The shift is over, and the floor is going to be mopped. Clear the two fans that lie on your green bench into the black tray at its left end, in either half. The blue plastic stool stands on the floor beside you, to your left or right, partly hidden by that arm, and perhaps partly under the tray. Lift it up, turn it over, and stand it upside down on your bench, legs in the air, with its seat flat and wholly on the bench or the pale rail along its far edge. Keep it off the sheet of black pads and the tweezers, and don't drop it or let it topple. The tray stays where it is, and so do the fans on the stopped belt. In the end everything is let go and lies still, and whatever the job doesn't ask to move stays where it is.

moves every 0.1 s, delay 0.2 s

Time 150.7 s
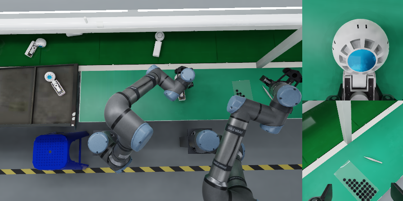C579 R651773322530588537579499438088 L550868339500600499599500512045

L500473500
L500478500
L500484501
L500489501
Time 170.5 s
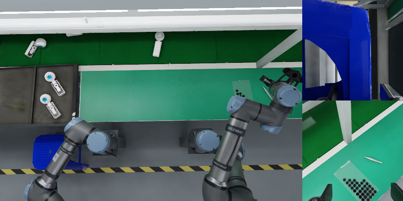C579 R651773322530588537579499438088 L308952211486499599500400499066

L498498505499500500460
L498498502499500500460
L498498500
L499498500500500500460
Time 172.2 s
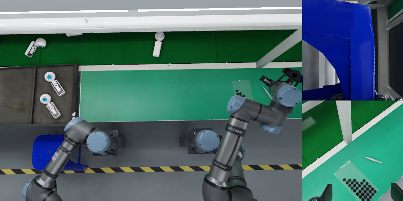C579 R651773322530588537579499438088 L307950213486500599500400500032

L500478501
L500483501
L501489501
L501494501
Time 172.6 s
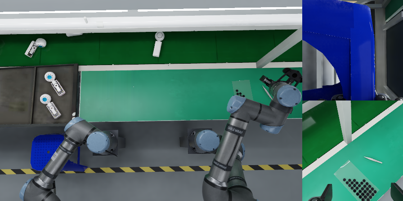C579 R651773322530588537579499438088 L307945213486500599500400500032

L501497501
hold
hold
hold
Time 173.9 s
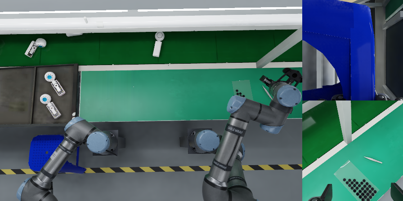C579 R651773322530588537579499438088 L304938212489505599498400505032

L450417485474512489490
L445403488470512489490
L441389492467510489490
L454411496474507492490
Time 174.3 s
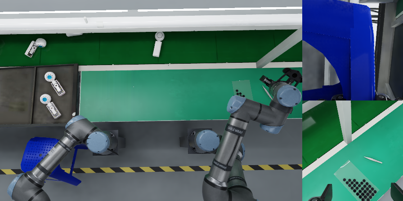C579 R651773322530588537579499438088 L294921207501524597490403523032

L452402501471505492490
L451390508469503493490
L448371515464501494490
L459394514471500496490
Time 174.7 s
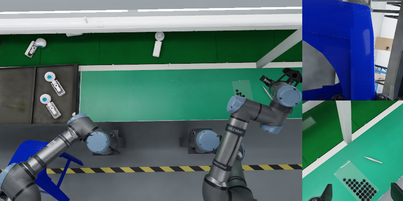C579 R651773322530588537579499438088 L282898206510546588485413547031

L460382521469497498490
L463371529468494500490
L472396525475495501490
L473381532473492503490
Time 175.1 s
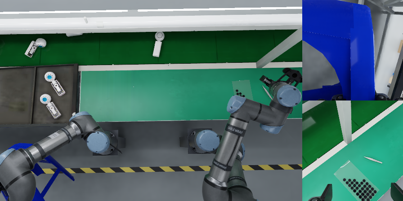C579 R651773322530588537579499438088 L271869209512567573481429568031

L478370539472489505490
L484395533477491505490
L488381540476488507490
L494373546476486510490
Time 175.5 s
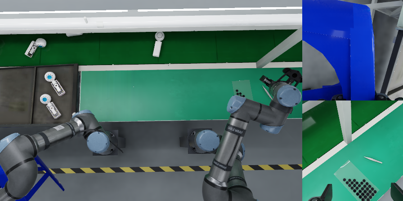C579 R651773322530588537579499438088 L264840217507583556477447581031

L497398538482489508490
L502388543482487511490
L508385546483486513490
L514378550483484515490
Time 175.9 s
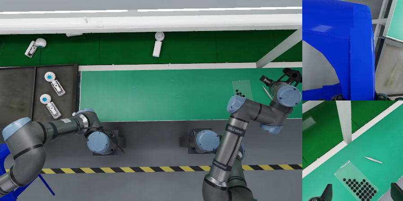C579 R651773322530588537579499438088 L263814227497591540472460587031

L513403540487487512490
L517407539489487513490
L519414537491488513490
L520420535492489513490
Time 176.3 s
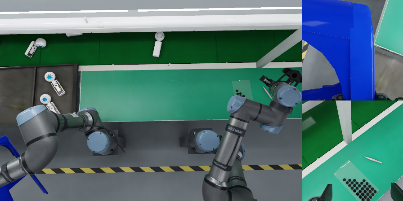C579 R651773322530588537579499438088 L265788237483595527465469588031

L519429531494490512490
L516446523496492509490
L511464515497495506490
L506479509498497504490
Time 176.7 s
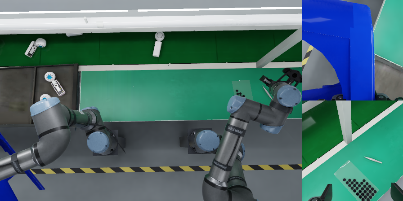C579 R651773322530588537579499438088 L270769245472594519460471587031

L502489505
L500494502
L499496501
L499497501
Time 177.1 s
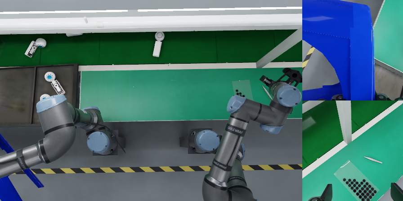C579 R651773322530588537579499438088 L272765247469594517458471586031

L499498500
L499498500
L499498500
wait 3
L500498501
L501496505500498500490
L504492510500496499490
L507487516500494499490
L510480523499491499490
L514475529499488499490
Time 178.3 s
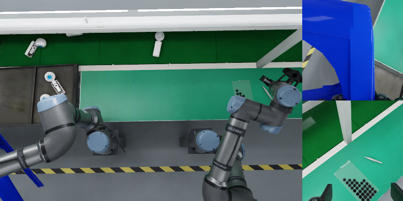C579 R651773322530588537579499438088 L272763249468594516457471585031

L518469535499485500490
L523464540499482500490
L527459544499480501490
L532454548499477502490
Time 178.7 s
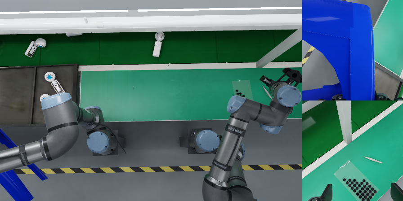C579 R651773322530588537579499438088 L275757256467594512448472581031

L536450550499476503490
L541447551500474505490
L546443551501472507490
L550441550502471508490
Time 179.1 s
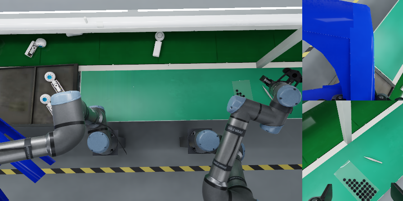C579 R651773322530588537579499438088 L282746268464593504434472570031

L554439548504470510490
L558437546505470511490
L561436542507470513490
L564436538509470514490
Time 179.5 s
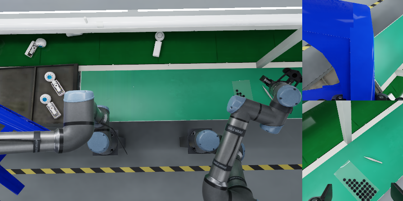C579 R651773322530588537579499438088 L294732281458590496421465551031

L566436534510471515490
L567437529512471516490
L567439525513472516490
L566441520514474516490
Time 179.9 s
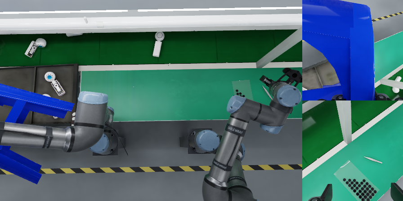C579 R651773322530588537579499438088 L309716290449585490416453528031

L564444515515475516490
L561448511516477516490
L558452507516479515490
L553456504515481514490
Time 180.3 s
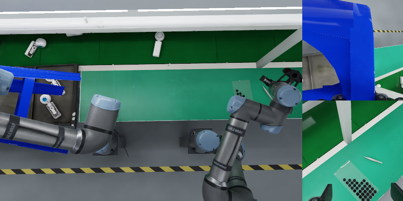C579 R651773322530588537579499438088 L325702296440579487420440504031

L548461501515483513490
L542466499513486511490
L536471498512488509490
L529477497509491507490
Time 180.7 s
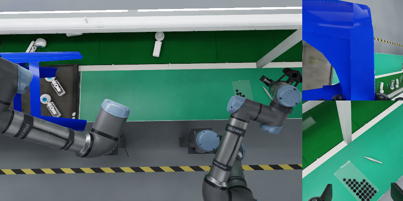C579 R651773322530588537579499438088 L337692297432573487429431484031

L520484498507493505490
L513490498504496503490
L507494499502497502490
L504497499
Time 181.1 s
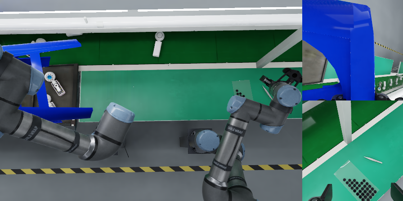C579 R651773322530588537579499438088 L343687297429570487435429474031

L502499499
hold
hold
hold
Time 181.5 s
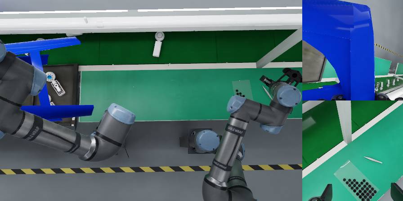C579 R651773322530588537579499438088 L345686297429569487436428472031

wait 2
L508509508502503497490
L535532526505509491490
L577565548510517480490
L573561544509515481490
L617589552511521471490
L595570538508516477490
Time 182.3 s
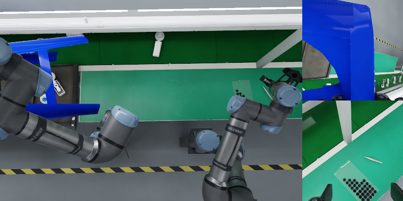C579 R651773322530588537579499438088 L355695304434575496428436474031

L639595536509520466490
L611574524506515473490
L586556515504511479490
L620573506503513471490
